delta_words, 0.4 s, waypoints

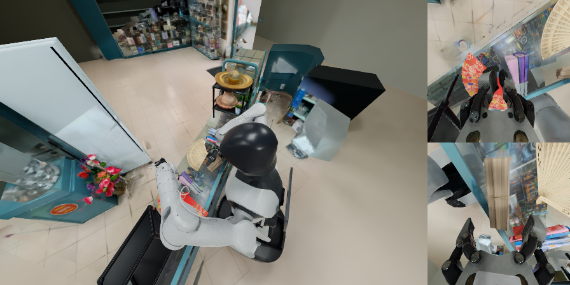R 25 936 547, -12 99 -12, -68 0 73, 109. L -309 883 359, -20 94 28, 81 -1 58, 0. Camera 1041, -1 80 60, 100 1 0

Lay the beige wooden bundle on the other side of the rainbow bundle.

R right 2 down 1 near 4 ccw 1 open 1 L right 0 tipaway 0
